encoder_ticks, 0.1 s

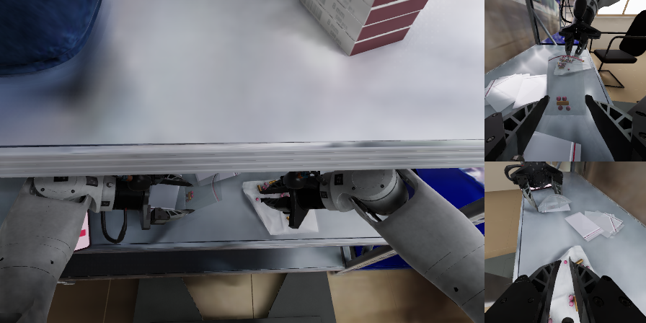R joints -87 -55 59 -85 -1 9 48, 354 -69 41, 21 70 -68, 96 -28 1, 20. L joints 81 -76 -93 -55 14 -23 -83, 356 106 42, 10 -89 -45, -99 -11 1, 67. Camera 116 7 668, 47 -4 -88, -3 -100 3
1060,1422,2722,1083,2036,2146,2599,20,2975,1188,990,1418,2207,1784,1102,67

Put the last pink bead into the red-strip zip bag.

1054,1427,2728,1087,2039,2147,2595,20,2975,1188,990,1418,2207,1784,1102,53
